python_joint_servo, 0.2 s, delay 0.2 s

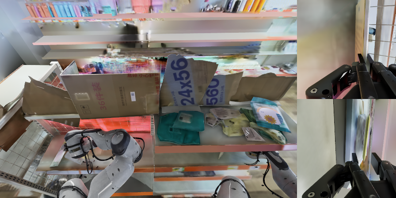R joints 73 -89 -114 -112 -17 183 8, 591 -793 56, 92 5 -38, 38 2 93, 30. L joints 126 -73 -108 -149 41 190 -46, 383 694 52, 6 86 -50, 4 50 86, 9. Camera -57 33 1085, 70 0 -72, 0 -100 0
right.servo_j([1.273, -1.548, -1.994, -1.949, -0.292, 3.189, 0.131])
right.gripper.move(0.030)
left.servo_j([2.205, -1.279, -1.878, -2.601, 0.714, 3.323, -0.795])
left.gripper.move(0.009)

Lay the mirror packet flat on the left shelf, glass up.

right.servo_j([1.402, -1.586, -1.982, -1.820, -0.285, 3.192, 0.142])
right.gripper.move(0.031)
left.servo_j([2.124, -1.247, -1.940, -2.620, 0.684, 3.233, -0.840])
left.gripper.move(0.030)
